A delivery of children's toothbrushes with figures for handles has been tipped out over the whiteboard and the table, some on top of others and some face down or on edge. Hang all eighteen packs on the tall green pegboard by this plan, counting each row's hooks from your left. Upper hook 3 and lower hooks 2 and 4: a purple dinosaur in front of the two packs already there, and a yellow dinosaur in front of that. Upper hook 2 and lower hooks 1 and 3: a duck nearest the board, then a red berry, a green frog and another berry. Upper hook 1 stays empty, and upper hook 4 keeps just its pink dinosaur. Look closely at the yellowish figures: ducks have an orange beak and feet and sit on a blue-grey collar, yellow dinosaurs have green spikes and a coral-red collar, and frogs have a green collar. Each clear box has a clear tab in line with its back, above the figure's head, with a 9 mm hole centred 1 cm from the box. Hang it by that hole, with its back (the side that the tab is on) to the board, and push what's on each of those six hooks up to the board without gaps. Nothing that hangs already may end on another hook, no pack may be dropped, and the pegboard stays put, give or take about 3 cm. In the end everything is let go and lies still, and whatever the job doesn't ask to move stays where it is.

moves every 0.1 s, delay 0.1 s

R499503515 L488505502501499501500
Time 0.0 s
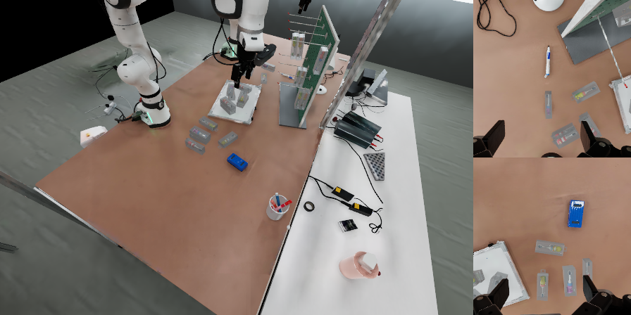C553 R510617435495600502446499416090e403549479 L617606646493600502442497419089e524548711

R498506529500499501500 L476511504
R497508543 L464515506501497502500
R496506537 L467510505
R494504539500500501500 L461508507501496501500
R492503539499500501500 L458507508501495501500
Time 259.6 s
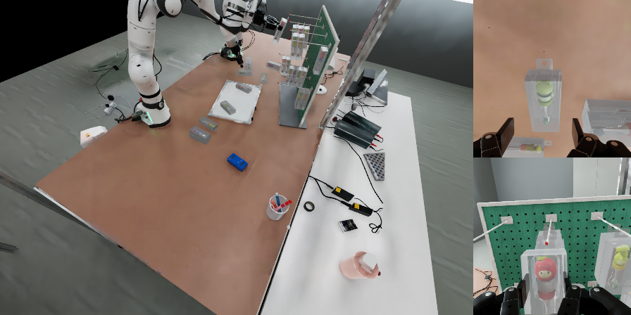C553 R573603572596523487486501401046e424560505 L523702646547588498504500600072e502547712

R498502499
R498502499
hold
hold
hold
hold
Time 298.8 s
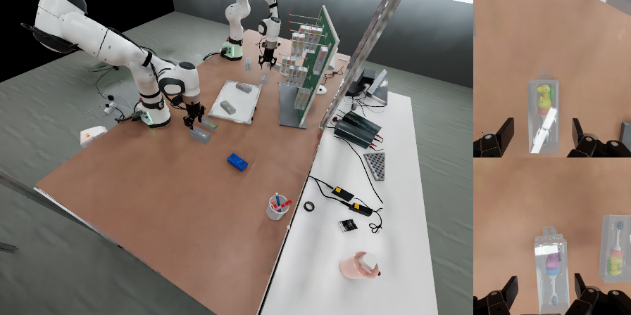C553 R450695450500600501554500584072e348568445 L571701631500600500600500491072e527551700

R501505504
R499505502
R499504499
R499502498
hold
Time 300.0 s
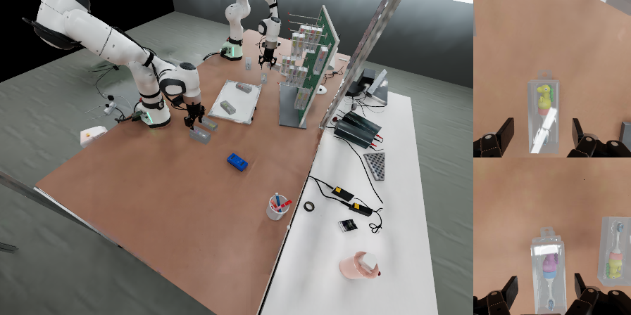C553 R450697451499600500553500584072e351566446 L571701631500600500600500491072e527551700

R501498500
R501498500
R501498500
R501498500
R501498500
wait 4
R506508499
R510516496
R510517496
R507522493
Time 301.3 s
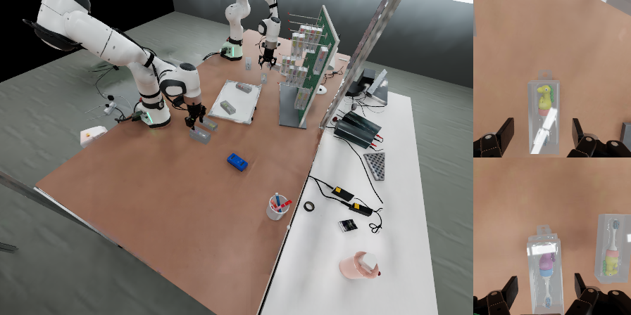C553 R452697451501600502554497584072e353566444 L571701631500600500600500491072e527551700

R503524491496500501500
R500524490495500501500
R498523489495499502500e536486502
R497520489495499502500e532488502
R498517489496499502500
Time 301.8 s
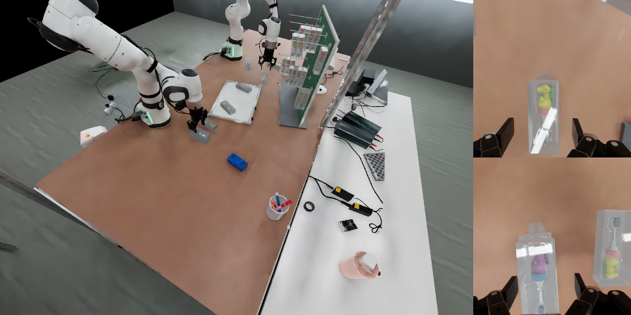C553 R454704452502600503554496584072e360565440 L571701631500600500600500491072e527551700

R499513489496499501500
R499512489496500501500
R499512489496500501500
R499513489496500501500
R499510489496499501500
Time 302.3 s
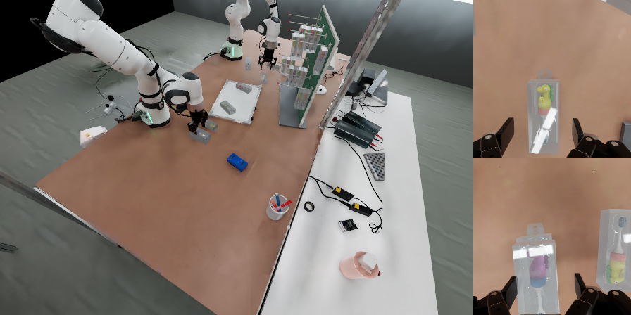C553 R454707452501600504555496584072e364566438 L571701631500600500600500491072e528552700

R499507488495499501500
R499505488495499501500
R498504488495499501500e512491508
R498504488496499500500e511491508
R498504488496500500500
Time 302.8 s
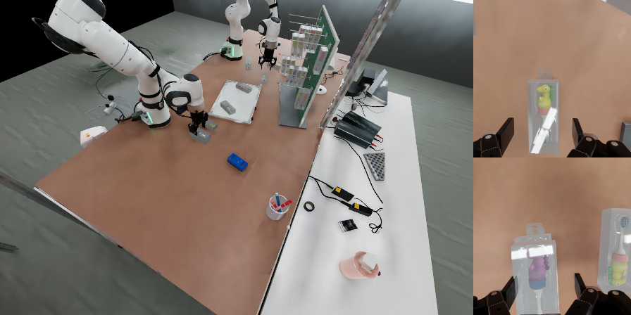C553 R454709452501600503554497584072e367566437 L571701631500600500600500491072e528552700

R498503490496500501500
R497502492497500501500
R498501495497499501460
R499501497498500501460
R499500499500500500460
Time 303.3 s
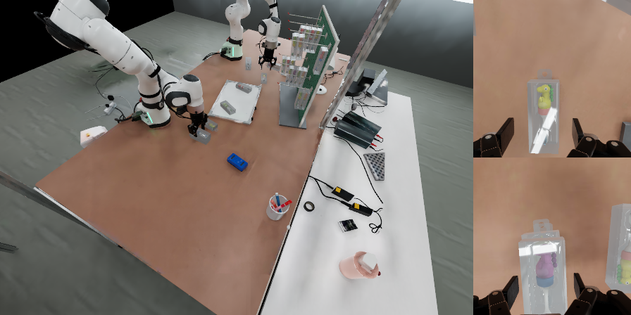C553 R454709449500600500554500584062e369564439 L571701631500600500600500491072e528552700

R500500501500500500460
R499500501501500500460
R499500501501500500460
R499500501501500500460
hold
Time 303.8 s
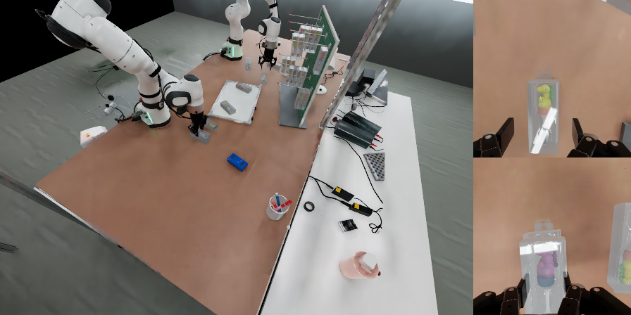C553 R454709449500600499554501584046e370563440 L571701631500600500600500491072e528552700

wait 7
R499485501
R499470501
R505461510502508500490
R511458521503515499490
R520457534504520496490
R527455544503524494490
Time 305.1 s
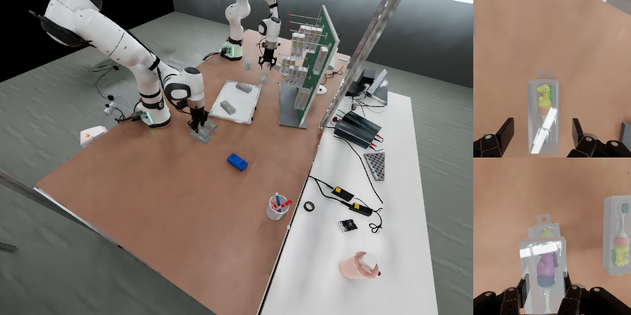C553 R456699448500600497561502579046e362562444 L571701631500600500600500491072e528552700

R532453550503525492490
R534452553503525491490
R534453553504524490490
R534453552505524489490e496501500
R535454550505523489490
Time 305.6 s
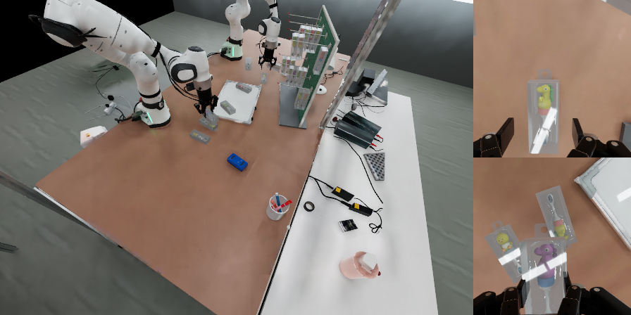C553 R470682463512599497582492557046e358562446 L571701631500600500600500491072e528552700

R537453551506523488490
R539454552507523488490
R540455553508522487490
R541457553508521487490
R541459552509521487490
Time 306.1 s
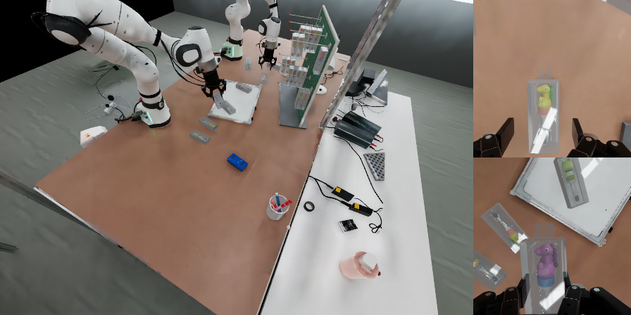C553 R483665477528596495592475529046e359561447 L571701631500600500600500491072e528552700

R541462551509521487490
R541465551509521488490
R541469550510520488490
R542472550510520489490
R543474550511519489490
